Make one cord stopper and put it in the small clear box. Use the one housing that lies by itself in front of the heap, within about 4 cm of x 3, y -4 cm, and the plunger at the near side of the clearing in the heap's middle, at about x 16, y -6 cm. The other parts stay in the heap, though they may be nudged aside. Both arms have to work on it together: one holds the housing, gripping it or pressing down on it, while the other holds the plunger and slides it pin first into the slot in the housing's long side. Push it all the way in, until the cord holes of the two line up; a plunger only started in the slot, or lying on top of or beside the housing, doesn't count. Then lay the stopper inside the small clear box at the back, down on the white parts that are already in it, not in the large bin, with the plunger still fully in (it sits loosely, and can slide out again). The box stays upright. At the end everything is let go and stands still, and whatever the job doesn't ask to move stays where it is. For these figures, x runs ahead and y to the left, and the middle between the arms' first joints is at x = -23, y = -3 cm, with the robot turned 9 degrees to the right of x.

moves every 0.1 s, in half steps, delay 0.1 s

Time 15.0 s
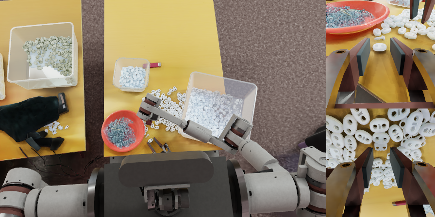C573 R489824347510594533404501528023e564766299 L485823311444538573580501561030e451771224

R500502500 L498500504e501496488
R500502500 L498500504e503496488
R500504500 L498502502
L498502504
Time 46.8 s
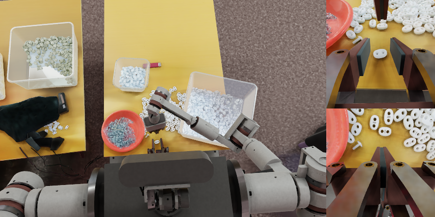C573 R492814321500600499596500528000e569766301 L491821312490558581599505509030e434763191

R503474508e502484528 L500498500490514499500
R505474512 L498498498490514501500
R505474510 L498498500488514501500e499490486
R505472508 L498498500488514499500e501492488
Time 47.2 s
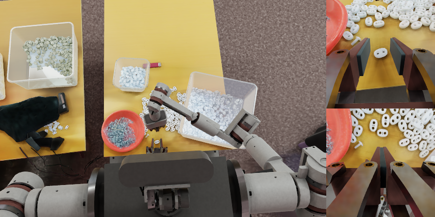C573 R492808323500600499596500528000e569764305 L492821312498565576600506497030e432762188

R505474508 L498500500490514499500
R503474508 L500498500490514501500
R505474508 L500498500490514501500
R505472510e500484526 L500496502490514499500
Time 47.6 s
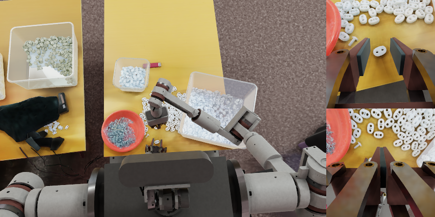C573 R494803324500600499596500528000e568762308 L492821311506571570599505485030e432762187

R503474510e502482528 L498498502490514501500
R505474510 L500498502490514501500
R507474509 L500496502490514501500
R505472510 L500496502490514501500
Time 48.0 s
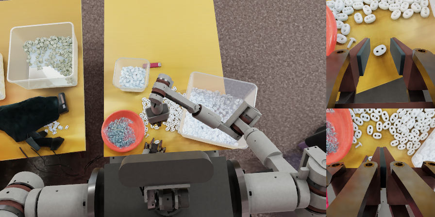C573 R495797326500600499596500528000e568760312 L492821311513577563597505474030e430764190

R503474508 L500498502490514501500
R510476507 L500498504492514503500
R516478507e509488521 L500496504492514505500
R517478509e512486523 L500496504490516503500
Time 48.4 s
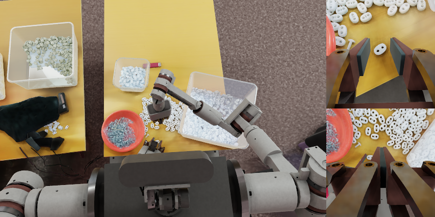C573 R496792327500600499596501528000e568758314 L491821311517582555593505463030e430767195

R517478511 L500498504492514503500
R516480507 L500498504492514505500
R518480507 L500498502492516505500
R520478507 L502496506492514503500e497520542
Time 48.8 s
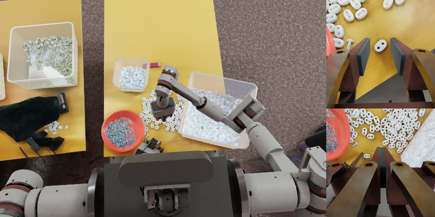C573 R500787329500600499596500528000e570756317 L491821311520586546588505452030e430770201

R518480507 L500498504492514505500
R518480507 L500498506494516506500
R518480507 L502500504494514506500
R518478507 L502498504493514508500
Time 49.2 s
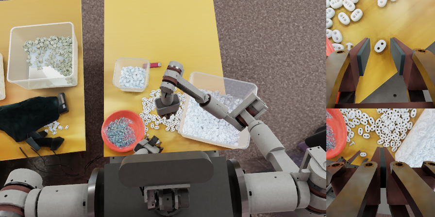C573 R504783330500600499596500528000e571755319 L491821311521590538582505442030e430773210

R518480507 L502498502491514507500
R516480507 L500498504492514505500e499514548
R518480507 L500498506493516508500e494514550
R518478507 L500500506495516508500
